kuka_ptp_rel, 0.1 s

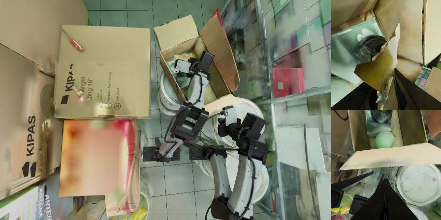R joints -19 46 46 -66 -15 -32, 182 -148 1138, 46 13 -88, 29 -96 1, 0. L joints -23 121 89 -23 -17 -103, 508 -25 1056, 62 5 -79, 79 -9 61, 30. Camera 148 187 1840, 12 -9 -99, 0 -100 9

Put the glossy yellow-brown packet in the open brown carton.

L: PTP_REL {A1 0.00, A2 0.01, A3 0.16, A4 -0.22, A5 -0.02, A6 -0.05}
L: GRIP(26.3)
